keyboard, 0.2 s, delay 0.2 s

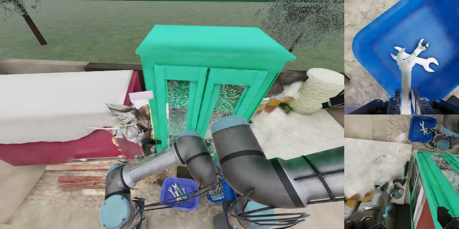R 592 331 351, 1 87 49, -100 2 -1, 88. L 331 1197 320, 1 97 -22, 72 -17 -67, 22. Camera 1327, 0 73 68, 100 0 0

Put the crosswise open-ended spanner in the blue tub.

L> d13 f28 s2 x22
